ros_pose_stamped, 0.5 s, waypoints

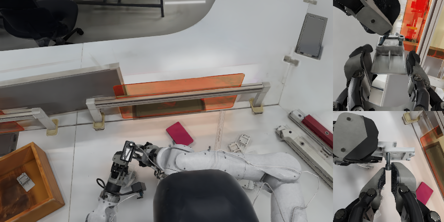R 438 136 295, 45 63 -63, 89 -38 25, 8. L 436 181 279, 86 -43 27, 20 -20 -96, 48. Camera 59 38 1257, 50 -3 -87, -10 -99 -2
right_pose: {position: {x: 0.4381, y: 0.1362, z: 0.2950}, orientation: {x: -0.723, y: -0.541, z: -0.409, w: 0.132}}
right_gripper: {position: 0.0080}
left_pose: {position: {x: 0.4363, y: 0.1807, z: 0.2788}, orientation: {x: -0.341, y: 0.501, z: -0.694, w: 0.388}}
left_gripper: {position: 0.0485}

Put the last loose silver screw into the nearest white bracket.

right_pose: {position: {x: 0.4386, y: 0.1412, z: 0.3068}, orientation: {x: -0.778, y: -0.558, z: -0.286, w: 0.040}}
right_gripper: {position: 0.0000}
left_pose: {position: {x: 0.4360, y: 0.1798, z: 0.2793}, orientation: {x: -0.340, y: 0.501, z: -0.695, w: 0.388}}
left_gripper: {position: 0.0043}
